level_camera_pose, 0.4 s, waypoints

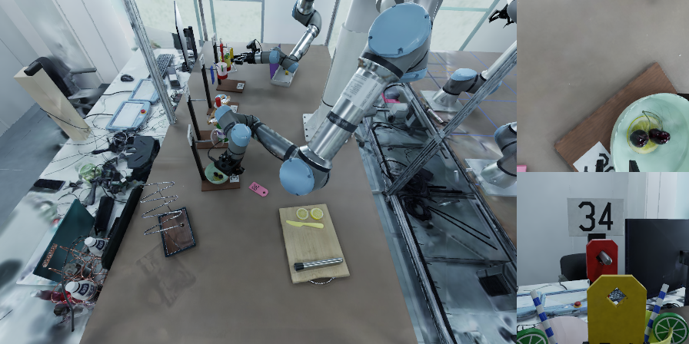R -157 779 1555, -93 21 31, 31 0 95, 47. L -125 884 649, -24 96 12, -82 -27 50, 25. Camera 996, 2 80 59, 100 -2 0
R461695639407521531531500595047 L469721412476596512418473550025

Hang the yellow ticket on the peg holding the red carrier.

R457689639407522530530500595007 L469721412476596512418474550026
